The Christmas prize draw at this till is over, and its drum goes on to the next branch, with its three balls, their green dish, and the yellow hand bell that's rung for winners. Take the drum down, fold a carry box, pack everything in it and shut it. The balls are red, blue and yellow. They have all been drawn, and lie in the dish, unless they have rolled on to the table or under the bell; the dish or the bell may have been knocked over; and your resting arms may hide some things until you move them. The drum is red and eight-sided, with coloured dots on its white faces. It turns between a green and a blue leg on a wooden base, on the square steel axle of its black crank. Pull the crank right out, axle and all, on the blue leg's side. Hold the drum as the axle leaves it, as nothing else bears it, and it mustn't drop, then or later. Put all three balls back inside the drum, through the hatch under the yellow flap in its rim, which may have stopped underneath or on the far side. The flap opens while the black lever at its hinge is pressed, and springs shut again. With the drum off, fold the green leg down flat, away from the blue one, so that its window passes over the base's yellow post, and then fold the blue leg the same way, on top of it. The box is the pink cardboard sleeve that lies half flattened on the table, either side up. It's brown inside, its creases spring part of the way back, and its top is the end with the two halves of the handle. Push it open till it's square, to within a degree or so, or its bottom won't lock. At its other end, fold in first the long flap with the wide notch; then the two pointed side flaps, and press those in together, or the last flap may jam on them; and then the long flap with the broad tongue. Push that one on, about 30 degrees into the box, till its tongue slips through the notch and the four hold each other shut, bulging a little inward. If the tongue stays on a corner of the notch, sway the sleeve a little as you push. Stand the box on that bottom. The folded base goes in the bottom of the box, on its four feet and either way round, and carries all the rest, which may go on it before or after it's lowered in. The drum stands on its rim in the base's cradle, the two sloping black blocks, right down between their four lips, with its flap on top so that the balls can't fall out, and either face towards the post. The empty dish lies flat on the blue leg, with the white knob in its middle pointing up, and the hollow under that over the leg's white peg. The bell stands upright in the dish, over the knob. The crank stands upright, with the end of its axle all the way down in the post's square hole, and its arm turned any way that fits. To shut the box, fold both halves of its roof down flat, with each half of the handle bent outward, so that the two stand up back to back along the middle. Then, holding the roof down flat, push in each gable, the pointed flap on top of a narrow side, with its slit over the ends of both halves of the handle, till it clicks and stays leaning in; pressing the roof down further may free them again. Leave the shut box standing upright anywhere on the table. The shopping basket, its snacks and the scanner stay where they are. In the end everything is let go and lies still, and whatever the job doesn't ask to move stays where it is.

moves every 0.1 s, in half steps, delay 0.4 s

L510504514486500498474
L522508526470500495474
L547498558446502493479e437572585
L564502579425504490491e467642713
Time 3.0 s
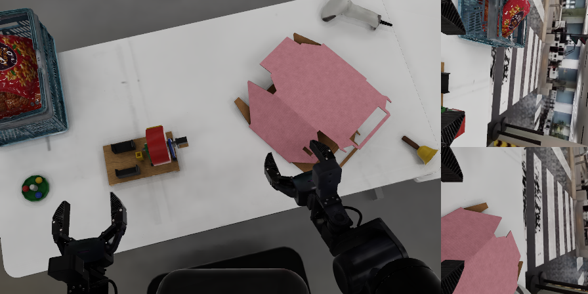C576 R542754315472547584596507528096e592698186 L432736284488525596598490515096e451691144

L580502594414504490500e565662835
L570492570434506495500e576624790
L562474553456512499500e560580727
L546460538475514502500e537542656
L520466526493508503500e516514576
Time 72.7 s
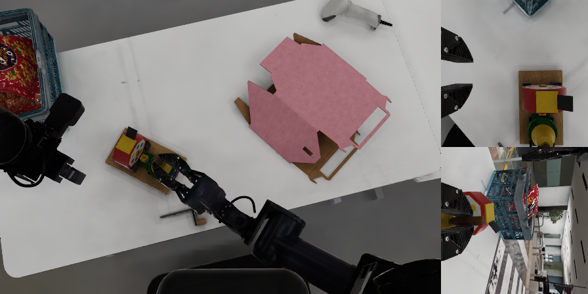C576 R464764306423515562563501578013e576715228 L417748295502600500588498453030e389648238

R500514498
R500514500
R498514500
R498508500e500498514
R498506498e504498513
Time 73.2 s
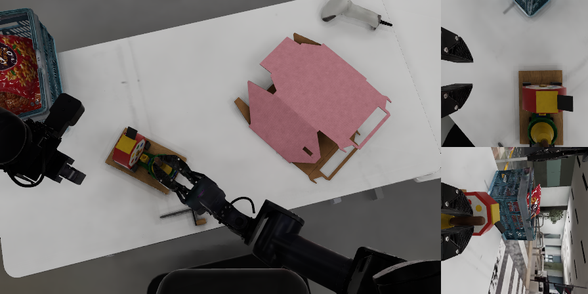C576 R464767306423515562563501578013e575715231 L417748295502600500588498453030e389648238

R500506498
R502506498
R502506498
R502506498
R502506498
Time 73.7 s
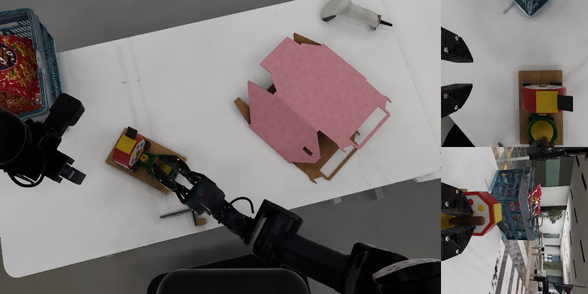C576 R463768306423514562563501578013e574715233 L417748295502600500588498453030e389648238

R502504498
R500500500
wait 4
R500500500500500500518
R500500500500500500518
R500500500500500502515
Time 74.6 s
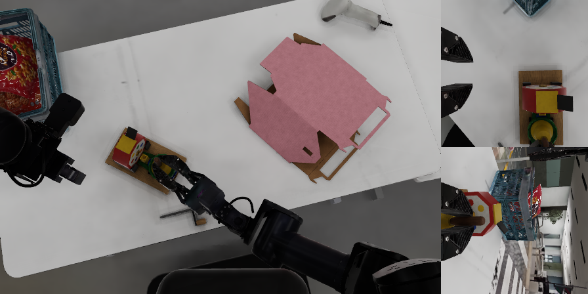C576 R463768306423514562563501578013e574715234 L417748295502600500588498453030e389648238

R498494500502500502506
R498494502
R496494501
R498496502
R498496502
hold
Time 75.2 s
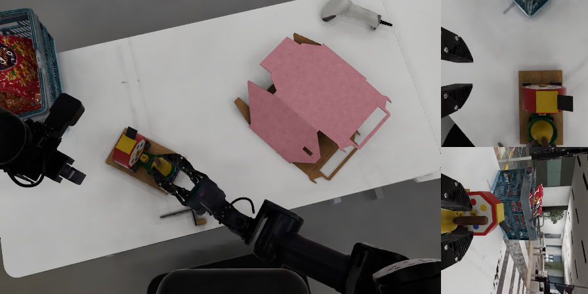C576 R464769306423515562563501578029e574715233 L417748295502600500588498453030e389648238

hold
R514486488
R530470477
R532434477498502500500
R525402486
R560416506481516503500
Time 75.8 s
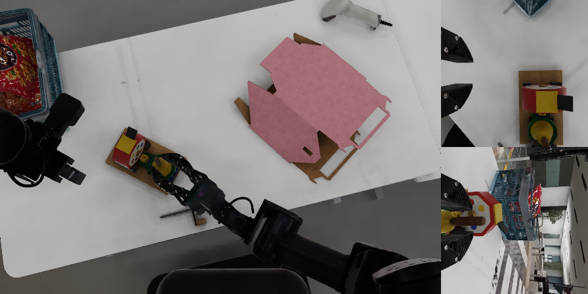C576 R464768306423514562563501578029e576714233 L417748295502600500588498453030e389648238

R604458519465530500500
R637490520456536499500
R648496526454540498500
R649502529454542497500
R645500530454540497500e557456471
